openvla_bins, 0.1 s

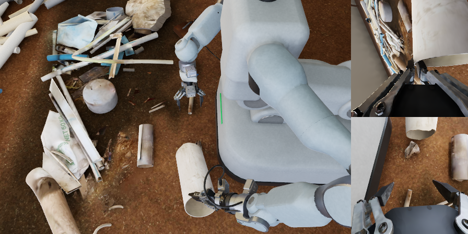R 73 -41 1392, 8 83 54, -98 16 -9, 101. L 57 290 1061, -71 5 70, 52 71 48, 7. Camera 1304, 0 -51 -86

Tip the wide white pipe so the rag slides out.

128 128 128 128 128 128 255 130 134 128 128 128 127 0
